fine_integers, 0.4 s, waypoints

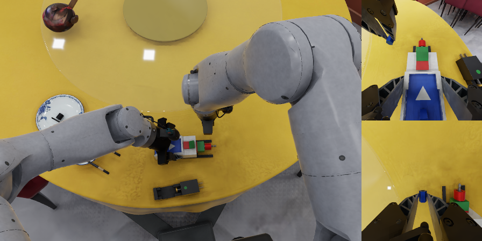R 412 -134 50, 4 -15 -99, -97 21 -7, 16. L 346 -22 27, -8 -58 -81, -99 15 0, 62. Camera 104 19 856, 37 -7 -93, -19 -98 0
41221,-13405,4963,19203,-23945,2111,1622,34572,-2179,2728,17024,-19809,5573,6205

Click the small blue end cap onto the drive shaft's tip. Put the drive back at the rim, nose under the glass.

38708,-15518,5266,12009,-29935,1733,0,34579,-2170,2724,17001,-19824,5570,5004
